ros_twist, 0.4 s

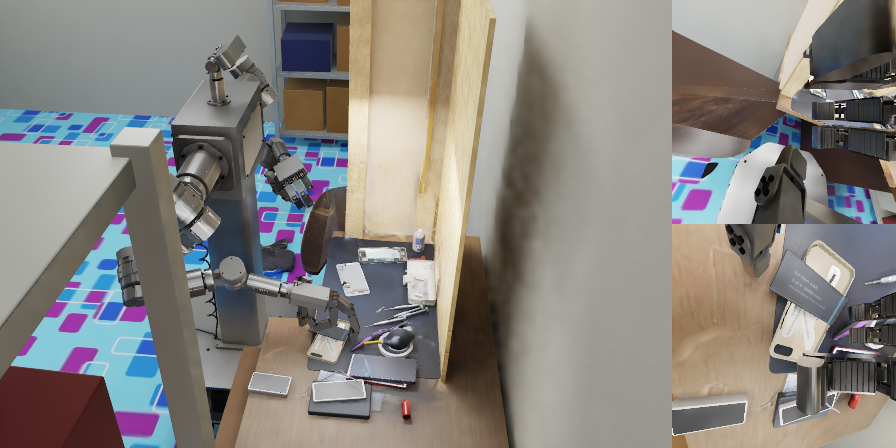R 320 -318 38, 2 -12 -99, -88 47 -7, 122, tips -60 -29 152, -101 -167 146, -77 -188 143, -6 -90 64. L 181 204 111, 22 -2 -98, 71 -68 17, 21, tips -57 92 118, -57 116 114, -34 141 123, -11 105 31. Camera 494 -1623 1291, -8 82 -56, 99 10 0

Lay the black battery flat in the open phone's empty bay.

right_twist: {linear: {x: 0.000, y: 0.000, z: -0.011}, angular: {x: 0.00, y: 0.00, z: 0.00}}
right_gripper: {position: 0.124}
right_thumb: {thumb_x: 0.000, thumb_y: 0.000, thumb_z: 0.000}
right_index: {index_x: -0.002, index_y: -0.002, index_z: 0.000}
right_middle: {middle_x: 0.000, middle_y: 0.000, middle_z: 0.000}
right_ring: {ring_x: 0.000, ring_y: 0.000, ring_z: 0.000}
left_twist: {linear: {x: 0.000, y: 0.000, z: 0.000}, angular: {x: 0.00, y: 0.00, z: 0.00}}
left_gripper: {position: 0.022}
left_thumb: {thumb_x: 0.000, thumb_y: 0.000, thumb_z: 0.000}
left_index: {index_x: 0.000, index_y: 0.000, index_z: 0.000}
left_middle: {middle_x: 0.000, middle_y: 0.000, middle_z: 0.000}
left_ring: {ring_x: 0.000, ring_y: 0.000, ring_z: 0.000}
